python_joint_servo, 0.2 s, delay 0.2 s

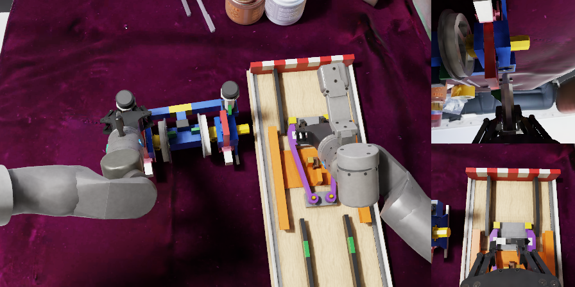R joints 40 46 -57 -106 99 41 -55, 503 -146 127, 60 13 -79, 21 -98 0, 29. L joints -102 38 133 -112 46 21 -60, 504 194 145, 69 15 -70, -21 98 1, 18. Camera 126 13 1113, 32 2 -95, 6 -100 0
right.servo_j([0.705, 0.804, -0.995, -1.852, 1.728, 0.712, -0.963])
right.gripper.move(0.029)
left.servo_j([-1.780, 0.657, 2.320, -1.957, 0.805, 0.373, -1.042])
left.gripper.move(0.018)

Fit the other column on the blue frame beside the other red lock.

right.gripper.move(0.030)
left.servo_j([-1.750, 0.671, 2.298, -1.950, 0.820, 0.365, -1.048])
left.gripper.move(0.000)
